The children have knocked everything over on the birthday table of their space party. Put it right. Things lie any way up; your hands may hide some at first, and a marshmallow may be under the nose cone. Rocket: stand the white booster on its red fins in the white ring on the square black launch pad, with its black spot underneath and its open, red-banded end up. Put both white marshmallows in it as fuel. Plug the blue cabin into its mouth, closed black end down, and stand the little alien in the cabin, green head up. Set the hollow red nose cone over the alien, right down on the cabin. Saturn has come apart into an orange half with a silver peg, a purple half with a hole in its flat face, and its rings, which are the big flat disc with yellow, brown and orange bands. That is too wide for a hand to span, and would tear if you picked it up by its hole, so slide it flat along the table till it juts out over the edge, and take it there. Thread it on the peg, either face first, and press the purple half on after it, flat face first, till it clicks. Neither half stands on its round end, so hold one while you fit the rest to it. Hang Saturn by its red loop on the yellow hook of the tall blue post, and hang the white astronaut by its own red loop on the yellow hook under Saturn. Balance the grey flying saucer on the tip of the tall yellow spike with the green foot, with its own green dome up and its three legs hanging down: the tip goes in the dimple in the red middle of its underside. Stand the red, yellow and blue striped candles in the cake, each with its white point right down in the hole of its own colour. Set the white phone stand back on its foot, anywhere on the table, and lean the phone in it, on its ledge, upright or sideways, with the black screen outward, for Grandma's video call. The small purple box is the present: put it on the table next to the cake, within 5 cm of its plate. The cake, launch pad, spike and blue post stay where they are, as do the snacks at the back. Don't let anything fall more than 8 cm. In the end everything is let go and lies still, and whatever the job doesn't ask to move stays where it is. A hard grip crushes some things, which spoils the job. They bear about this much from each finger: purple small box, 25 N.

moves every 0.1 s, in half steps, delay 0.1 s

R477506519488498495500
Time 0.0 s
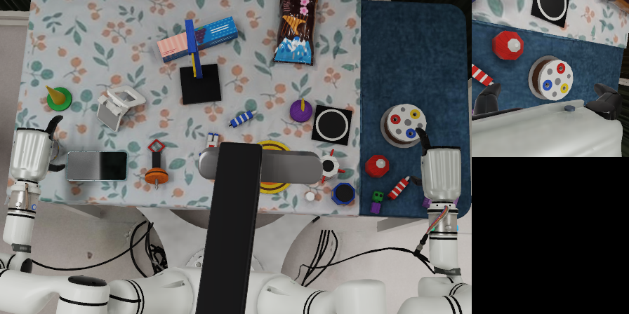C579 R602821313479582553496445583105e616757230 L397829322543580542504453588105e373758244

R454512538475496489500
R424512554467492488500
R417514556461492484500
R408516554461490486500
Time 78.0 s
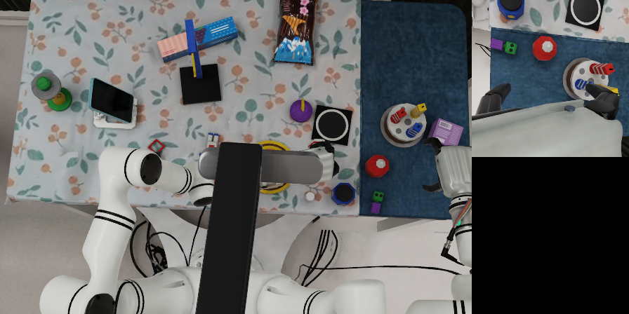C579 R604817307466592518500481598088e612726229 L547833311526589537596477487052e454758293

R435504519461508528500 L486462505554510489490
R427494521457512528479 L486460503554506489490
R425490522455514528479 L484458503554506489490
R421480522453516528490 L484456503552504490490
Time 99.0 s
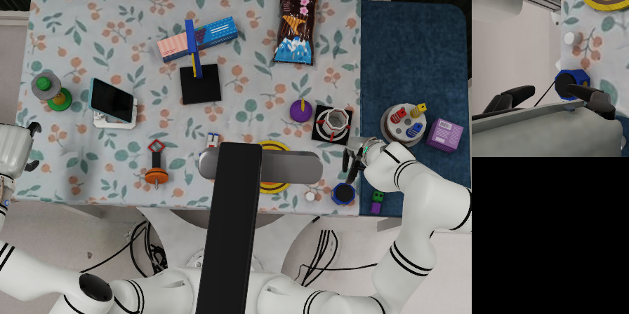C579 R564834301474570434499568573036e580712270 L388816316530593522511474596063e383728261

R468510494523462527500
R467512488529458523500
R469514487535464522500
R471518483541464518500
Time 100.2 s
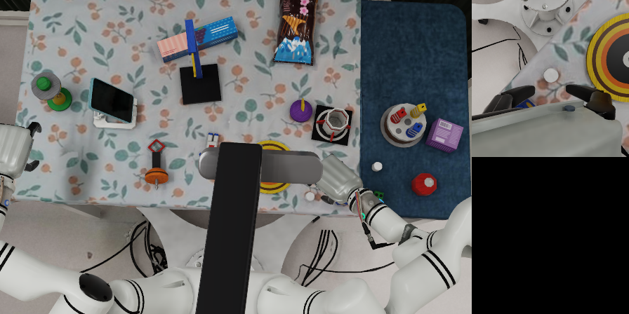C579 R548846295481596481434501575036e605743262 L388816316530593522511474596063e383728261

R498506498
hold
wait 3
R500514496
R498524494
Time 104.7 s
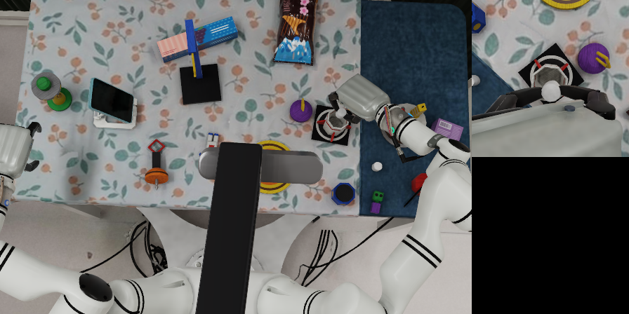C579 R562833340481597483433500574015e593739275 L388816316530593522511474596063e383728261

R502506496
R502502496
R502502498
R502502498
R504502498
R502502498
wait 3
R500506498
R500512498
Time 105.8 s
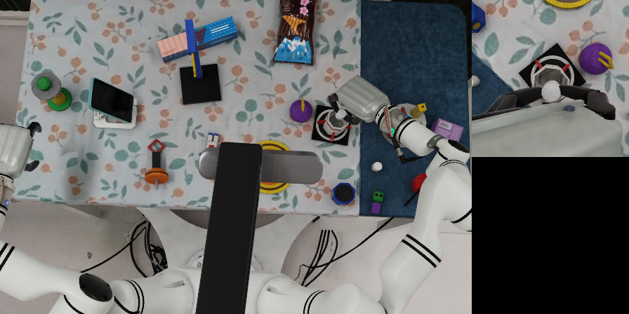C579 R563835339481597482433500574015e593740275 L388816316530593522511474596063e383728261

R500514500
R500514502
R498512500
R498512500
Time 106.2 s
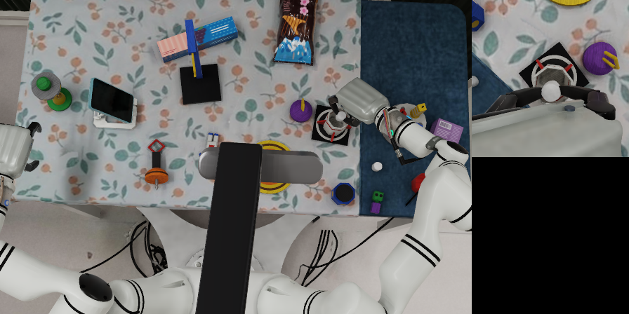C579 R563838339481597482433501574015e593743275 L388816316530593522511474596063e383728261

R498514502
R498510502
R496506500
R498504502
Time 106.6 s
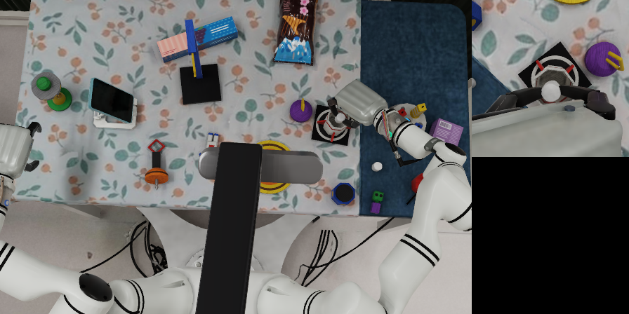C579 R563840338481597482433501574015e593745275 L388816316530593522511474596063e383728261

hold
hold
R496498502
hold
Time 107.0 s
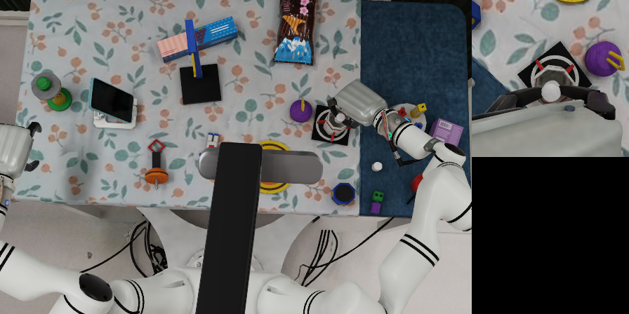C579 R563841339481597482433500574015e593745275 L388816316530593522511474596063e383728261

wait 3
R500500500500500498537
R502502498500500498537
R504488502500500500521
R508474506500500500506
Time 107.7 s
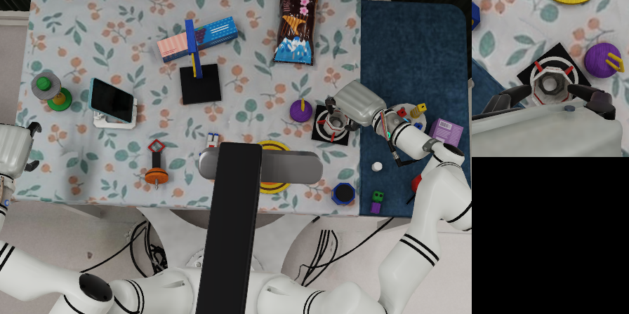C579 R562841338481597482433501574043e593745275 L388816316530593522511474596063e383728261

R516464501
R522462495502500496500
R537474474506502492500
R550484458510502490500
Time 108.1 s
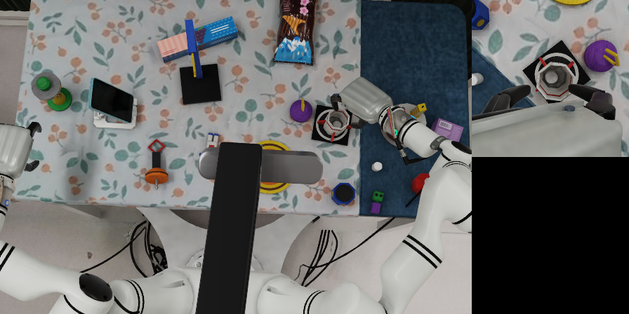C579 R565834338483597483432500574045e595740273 L388816316530593522511474596063e383728261

R567508431511504487490
R574520418515504485490
R572534411511506487495
R568540417511506487500
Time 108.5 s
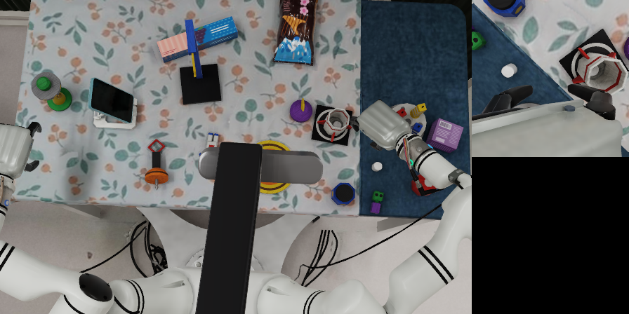C579 R579837324494600493433501574041e603737264 L388816316530593522511474596063e383728261

R553542435510504490500
R538540452506504494500
R517532475
R508526490
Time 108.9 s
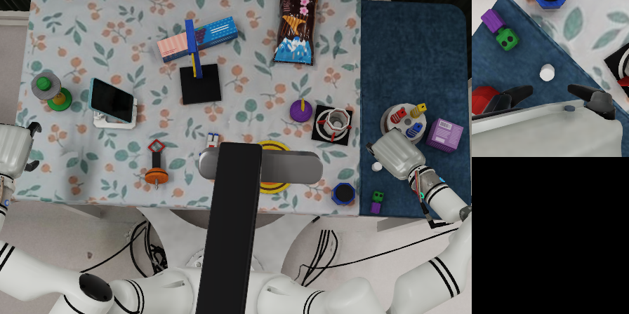C579 R588845312501600499435501576041e609742257 L388816316530593522511474596063e383728261

R502512498
R502504498
hold
hold
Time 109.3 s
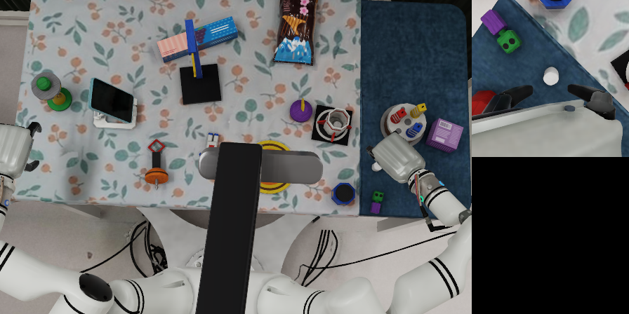C579 R589847312500600499435501576041e609746256 L388816316530593522511474596063e383728261

hold
R500514500
R500526502502502500500
R500532500
R500530500
R500524502
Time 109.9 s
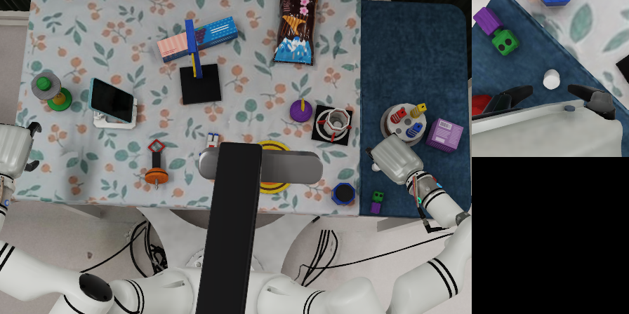C579 R589852312501600500435500576041e609750256 L388816316530593522511474596063e383728261

R498518502
R498514500
R498514500
R500514500
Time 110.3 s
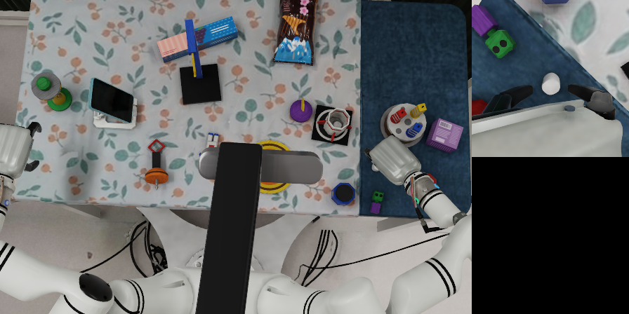C579 R589856312501600500435500576040e609754256 L388816316530593522511474596063e383728261

R500514500
R500512500
R498510500
R498504500500502500477
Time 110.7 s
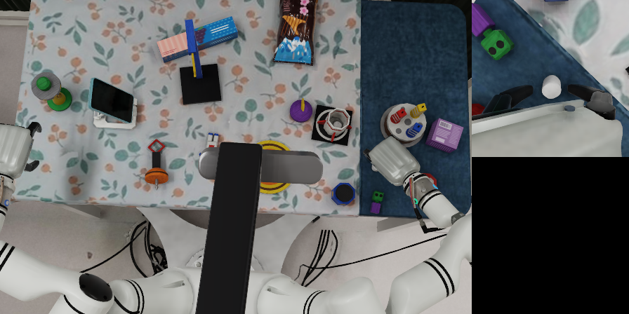C579 R589858312501600501435500576040e609756256 L388816316530593522511474596063e383728261

R498500500500502500477
R500500498500500500492
hold
hold
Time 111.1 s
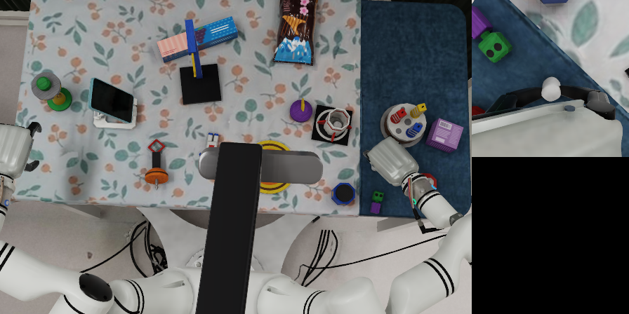C579 R589858312501600501436500577014e609757256 L388816316530593522511474596063e383728261

hold
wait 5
R498484502
R498466504
R489444517
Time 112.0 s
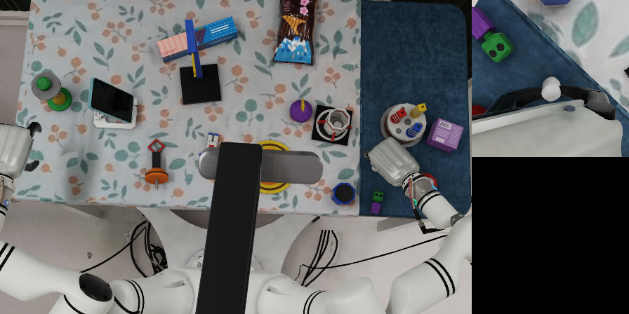C579 R589857312500600500436500577014e609754256 L388816316530593522511474596063e383728261

R479432527
R460420546
R449418558
R433424573
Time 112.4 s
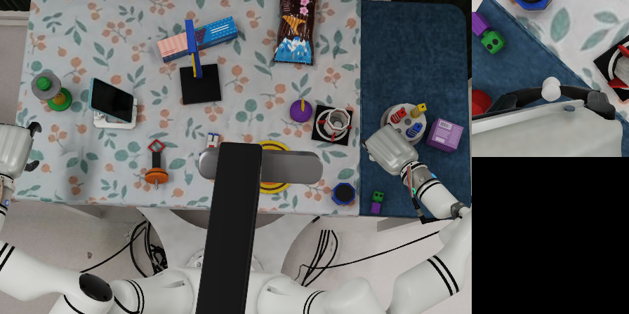C579 R583843318501600500436500577014e607742259 L388816316530593522511474596064e383728261

R430432579
R429456575
R433476569500498500500
R448500550
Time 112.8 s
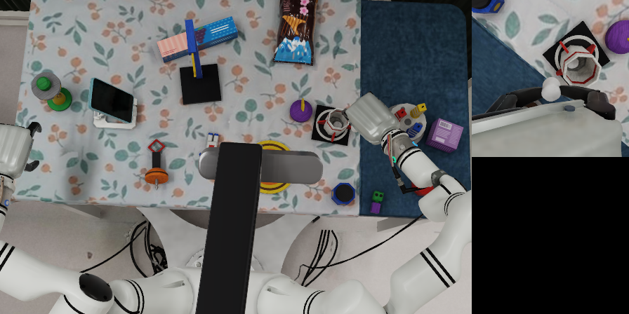C579 R570832332501600501436500576014e601732264 L388816316530593522511474596064e383728261

R460512540
R481520521
R488518509
R496510502
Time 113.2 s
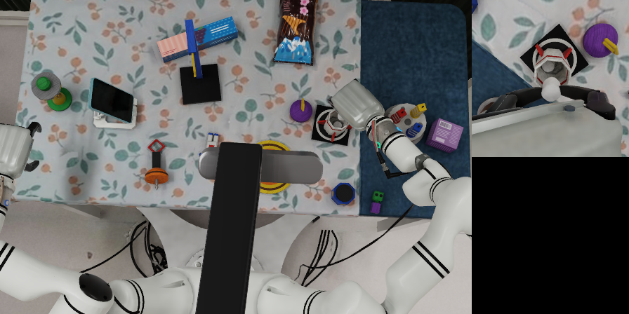C579 R563834339501600500435500576014e598734269 L388816316530593522511474596064e383728261

R496504502
hold
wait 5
R500506500
R502510498
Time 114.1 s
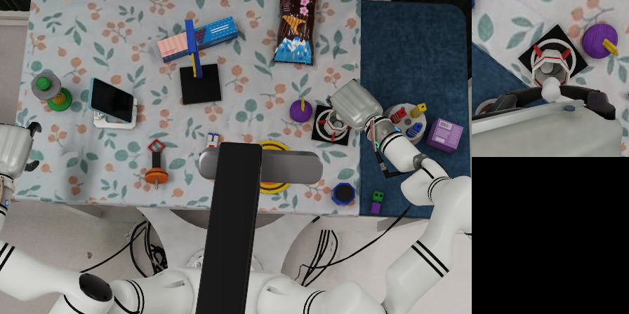C579 R563835339501600500435500576014e598736270 L388816316530593522511474596064e383728261

R502514496
R502516498
R500516498
R500514498
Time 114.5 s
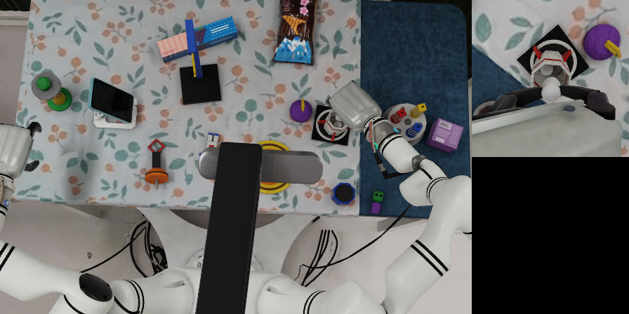C579 R563837339501600501435500576014e598738270 L388816316530593522511474596064e383728261

R500514498
R502512498
R502508498
R502506500
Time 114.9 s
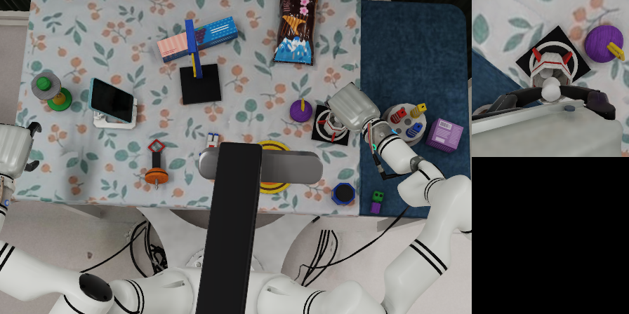C579 R563840339501600500435500576014e598740271 L388816316530593522511474596064e383728261

R502504500
R502504498
hold
hold
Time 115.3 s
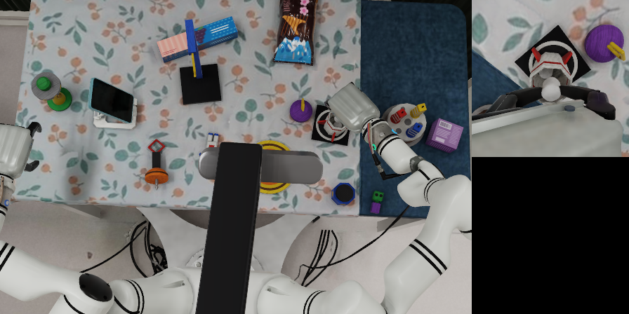C579 R563840339501600501435500576014e598741271 L388816316530593522511474596064e383728261

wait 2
R500500500500500500523
R500500500500500500523
R500488500500500500514
R498476500500500500505
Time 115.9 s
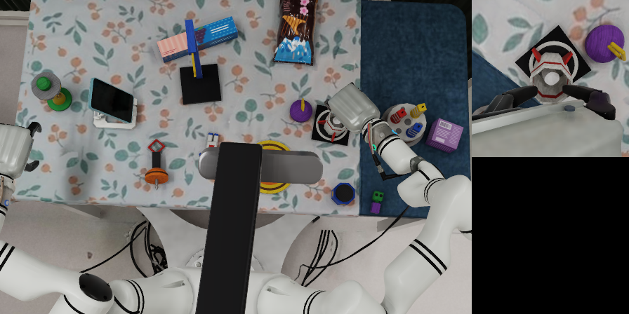C579 R563840339501600500435500576030e598740270 L388816316530593522511474596064e383728261

R504460494502500498500
R507454488
R518456465508498494500
R528462447514496489500
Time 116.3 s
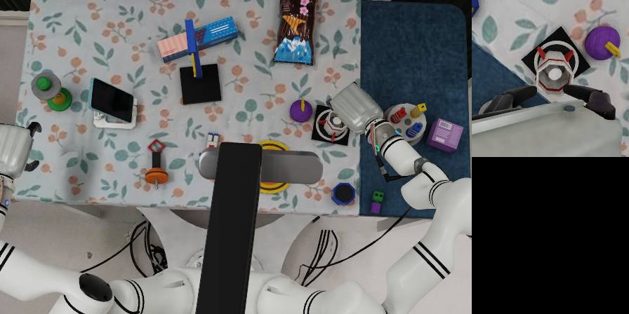C579 R564833336503600503434500575031e599734267 L388816316530593522511474596064e383728261

R538482414517498487500
R543490398523496483500
R538504380527496479500
R534506380533496474500
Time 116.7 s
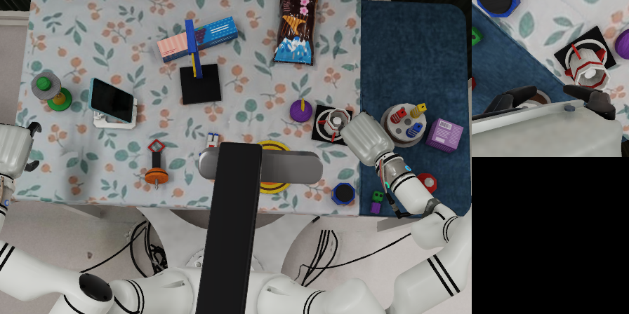C579 R573830317519595523429498571031e607735255 L388816316530593522511474596064e383728261

R520516379533498476535
R511520383535498472535
R493526396537498470520
R484532407539500470506
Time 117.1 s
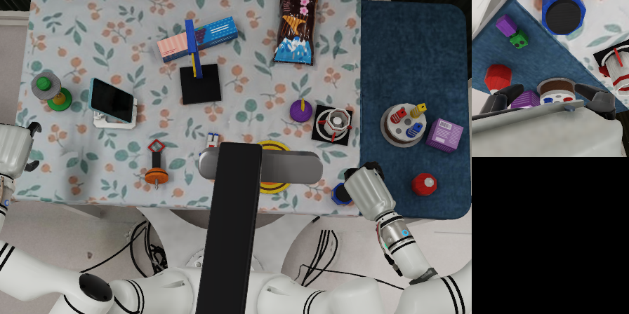C579 R577833294540579547426497567062e614752238 L388816316530593522511474596064e383728261

R468538421539502468500
R457542434536502466500
R440546457534504466500
R431548473536506464500
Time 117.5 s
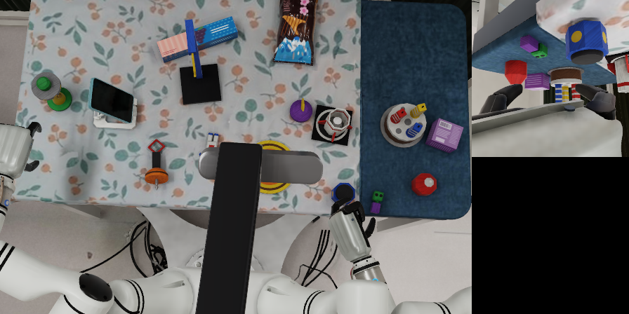C579 R571840281557553563426499567062e610776222 L388816316530593522511474596064e383728261

R426550493533508468500
R430548509529508471500
R451538522523506477500
R467530528515504483500
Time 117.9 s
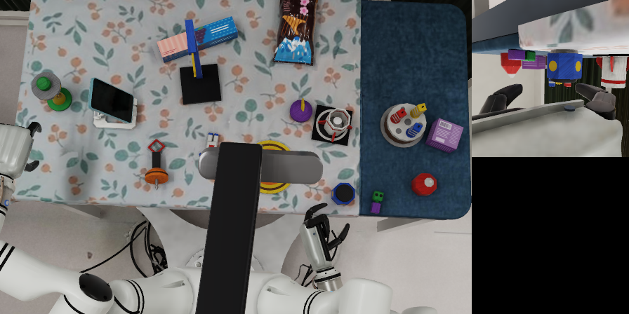C579 R558850280569524569429502570062e591799213 L388816316530593522511474596064e383728261

R491516524510504492500
R503508520
R509502512
R502502504
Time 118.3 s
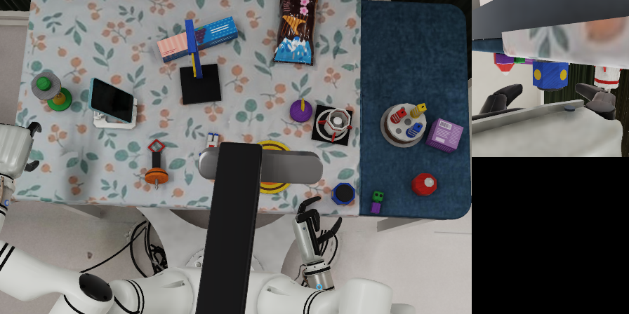C579 R556853284571516568431501572062e583805214 L388816316530593522511474596064e383728261

hold
hold
hold
hold
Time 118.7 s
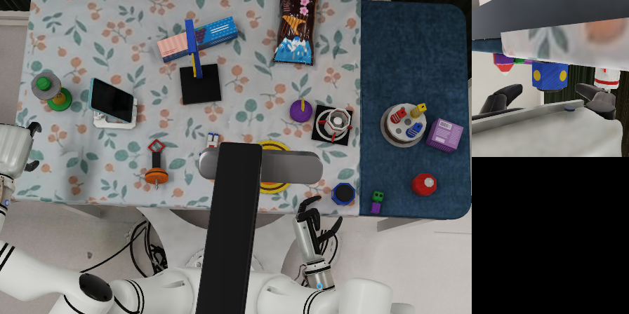C579 R556854285571516568431501572062e583805214 L388816316530593522511474596064e383728261

R510500510
R519502517
R527504523
R525504521
R521502519
